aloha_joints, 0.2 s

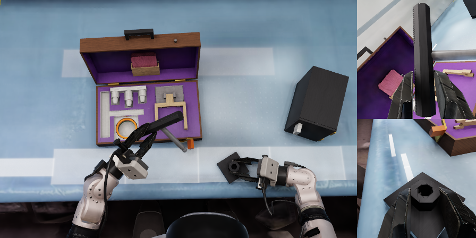R joints -9 -44 22 27 31 -29 69, 216 -121 24, 23 93 -30, 97 -24 0, 28. L joints 7 39 -2 -26 -1 -9 -23, 286 102 153, 77 -63 -7, -53 -59 -60, 22. Camera 98 33 940, 27 0 -96, 0 -100 0
[0.118, 0.686, -0.043, -0.451, -0.018, -0.163, -0.396, 0.27, -0.160, -0.766, 0.383, 0.468, 0.544, -0.501, 1.202, 0.33]

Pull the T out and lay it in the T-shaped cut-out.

[0.162, 0.694, 0.021, -0.562, -0.104, 0.096, -0.370, 0.00, -0.156, -0.777, 0.386, 0.440, 0.544, -0.479, 1.191, 0.00]
